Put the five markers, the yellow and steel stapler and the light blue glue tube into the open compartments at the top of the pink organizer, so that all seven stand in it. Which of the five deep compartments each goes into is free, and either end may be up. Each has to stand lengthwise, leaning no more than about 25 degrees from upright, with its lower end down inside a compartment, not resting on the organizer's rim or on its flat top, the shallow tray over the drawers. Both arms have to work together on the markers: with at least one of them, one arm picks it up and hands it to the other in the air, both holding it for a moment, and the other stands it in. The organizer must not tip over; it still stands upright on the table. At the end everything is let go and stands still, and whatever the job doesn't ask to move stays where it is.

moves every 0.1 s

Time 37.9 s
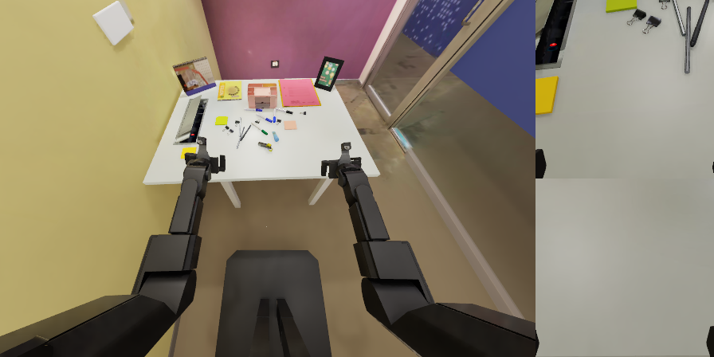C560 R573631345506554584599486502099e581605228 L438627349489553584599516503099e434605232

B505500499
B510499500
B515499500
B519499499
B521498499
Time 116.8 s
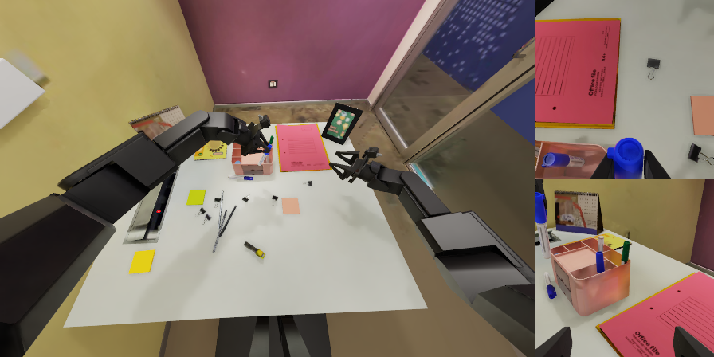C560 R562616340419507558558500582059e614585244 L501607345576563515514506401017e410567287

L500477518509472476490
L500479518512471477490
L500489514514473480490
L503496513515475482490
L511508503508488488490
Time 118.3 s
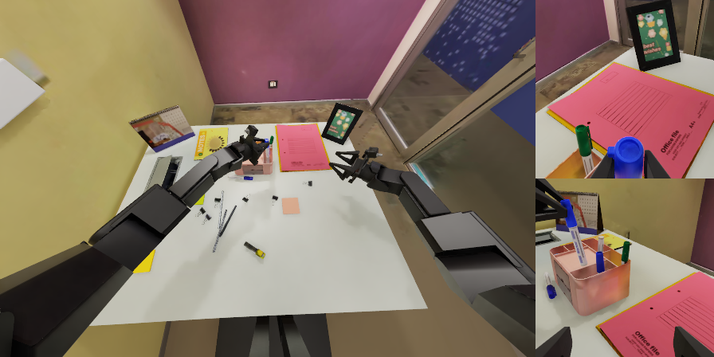C560 R562616340419507558558500582059e614585244 L500611356572525565565510424017e414588267

L502500499
hold
hold
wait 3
L500504500
L500509501
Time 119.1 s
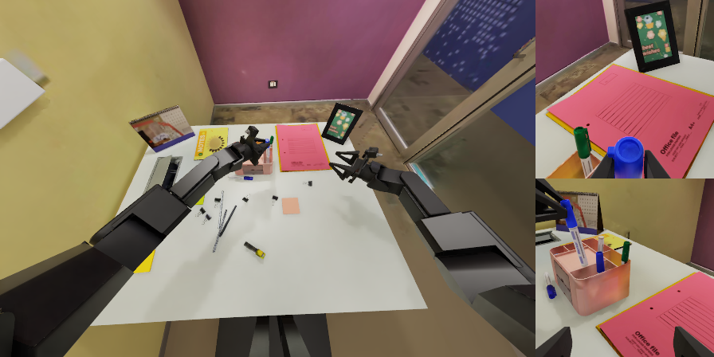C560 R562616340419507558558500582059e614585244 L500611356572524565564511424017e414588267

L499521501500500501490
L498529501
L497536500
L497537500
L498538499
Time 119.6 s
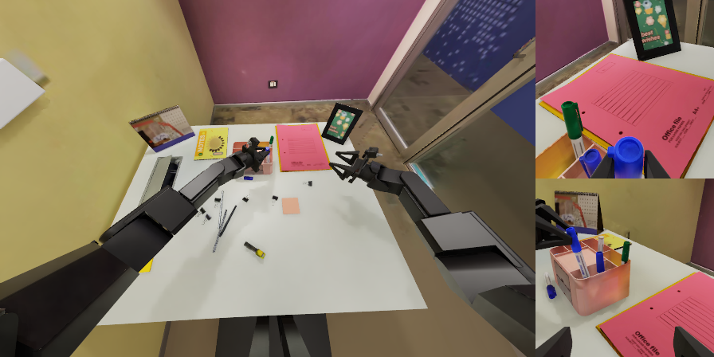C560 R562616340419507558558500582059e614585244 L500624356572523565564512424017e418589268

L498537500
L498531500
L497525501
L497514502
L497509502
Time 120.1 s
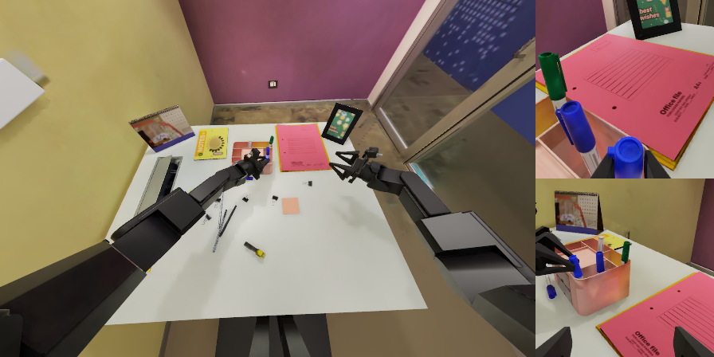C560 R562616340419507558558500582059e614585244 L500636355572525565564511424017e422591269

L499502502
L500499502
L500497502
L500497502
L500497502
L500497502
L500497502
L500497502
L500498502
L499498502
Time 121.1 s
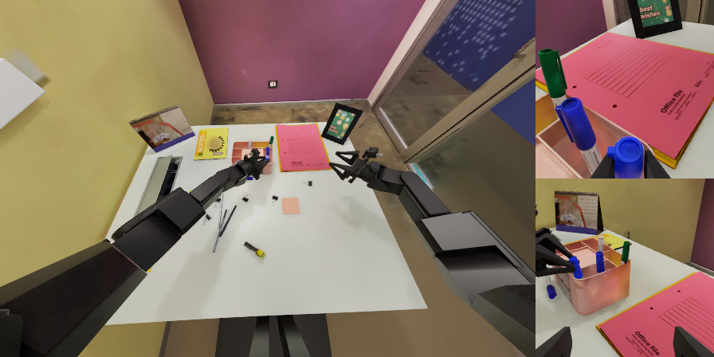C560 R562616340419507558558500582059e614585244 L500637355572525565564511424017e422591269

hold
hold
hold
hold
L499500500500500501530
L499500500500500501530
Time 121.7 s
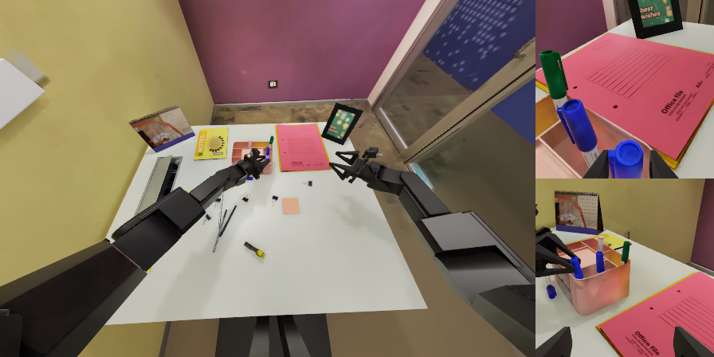C560 R562616340419507558558500582059e614585244 L500637356572525565564511424033e422591270

L500500500500500501523
L500499500500500500505
hold
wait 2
L497495498
L495491495
